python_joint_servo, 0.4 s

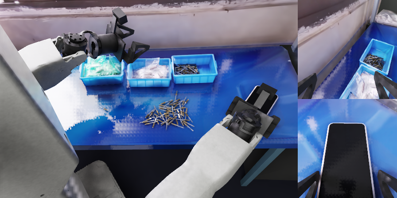R joints -4 -8 13 88 -3 -39 9, 643 -122 15, 72 25 -64, 33 -95 0, 89. L joints -30 3 2 -126 3 26 0, 449 238 147, 94 0 -35, 0 -100 0, 89. Camera 170 -299 704, 27 49 -83, 84 -54 -4
right.servo_j([-0.069, -0.146, 0.228, 1.536, -0.060, -0.689, 0.148])
right.gripper.move(0.089)
left.servo_j([-0.532, 0.044, 0.037, -2.196, 0.055, 0.453, 0.005])
left.gripper.move(0.089)

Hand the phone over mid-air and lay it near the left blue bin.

right.servo_j([-0.070, -0.142, 0.231, 1.530, -0.058, -0.684, 0.144])
right.gripper.move(0.039)
